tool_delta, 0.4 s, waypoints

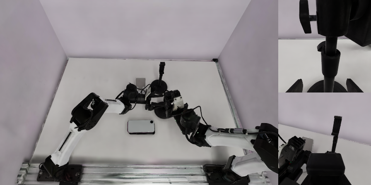R 160 688 422, -31 13 94, 95 -8 32, 34. L 135 781 462, 100 4 -5, -5 -1 -100, 62. Camera 888, 1 84 55, 100 -1 0

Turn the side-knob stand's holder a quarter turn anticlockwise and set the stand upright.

R510501500499503498466 L515503458498500501501
